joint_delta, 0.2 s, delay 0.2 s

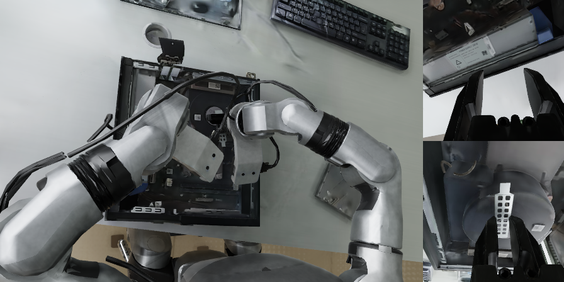R joints -88 -31 84 18 -17 -34 66, 307 -27 89, 17 2 -98, -7 100 1, 13. L joints -107 68 -93 -16 -18 28 -86, 257 141 166, 0 3 -100, -89 46 1, 43. Camera 152 200 700, 19 -31 -93, -6 -95 30

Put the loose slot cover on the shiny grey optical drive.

R481474491480528490523493 L500500500500500500500499
